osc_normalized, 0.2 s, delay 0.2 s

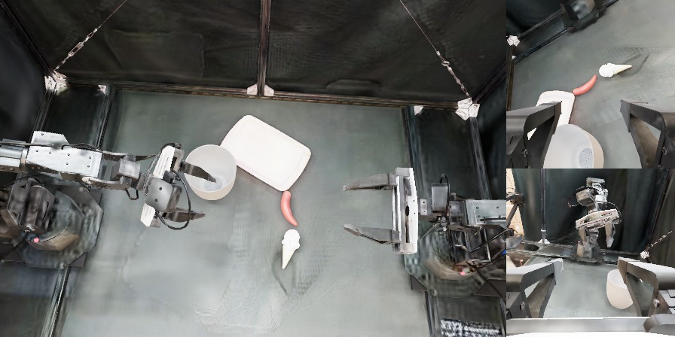R -3 -173 299, -2 100 3, 99 1 12, 61. L 25 94 227, 3 -81 -59, -88 26 -40, 61. Camera -254 -3 980, 42 1 -91, 7 -100 2

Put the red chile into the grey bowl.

[0.000, 0.000, 0.000, 0.000, 0.000, 0.000, -1.00, 0.066, -0.160, -0.159, 0.312, -0.127, -0.188, -1.00]
